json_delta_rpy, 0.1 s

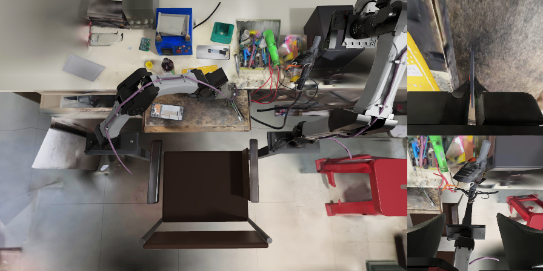R 269 -438 405, 48 2 -88, 2 -100 -2, 87. L 232 3 57, 19 -19 -96, -98 0 -19, 5. Camera -146 4 1058, 18 0 -98, -1 -100 0

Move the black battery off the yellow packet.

{"left": {"position": {"x": -8.1, "y": -1.0, "z": 11.7}, "rotation": {"roll": -1.0, "pitch": -1.1, "yaw": 0.0}, "grip": 0.00}}
